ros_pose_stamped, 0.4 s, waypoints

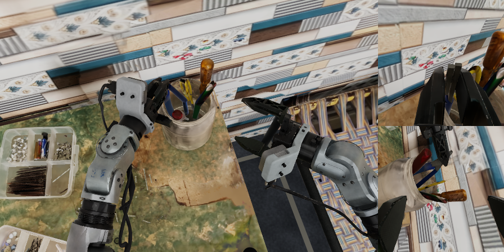R 343 -108 239, 67 72 -20, 45 -16 88, 81. L 470 17 202, 76 -63 -18, -59 -78 20, 10. Camera 129 43 828, 36 -8 -93, -23 -97 0
right_pose: {position: {x: 0.3432, y: -0.1081, z: 0.2386}, orientation: {x: 0.439, y: 0.640, z: 0.624, w: 0.094}}
right_gripper: {position: 0.0813}
left_pose: {position: {x: 0.4701, y: 0.0168, z: 0.2024}, orientation: {x: 0.747, y: -0.184, z: 0.576, w: 0.278}}
left_gripper: {position: 0.0105}

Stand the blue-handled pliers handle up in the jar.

right_pose: {position: {x: 0.3390, y: -0.0904, z: 0.2369}, orientation: {x: 0.211, y: 0.747, z: 0.556, w: 0.296}}
right_gripper: {position: 0.0814}
left_pose: {position: {x: 0.4632, y: 0.0128, z: 0.2617}, orientation: {x: 0.743, y: -0.188, z: 0.580, w: 0.278}}
left_gripper: {position: 0.0000}
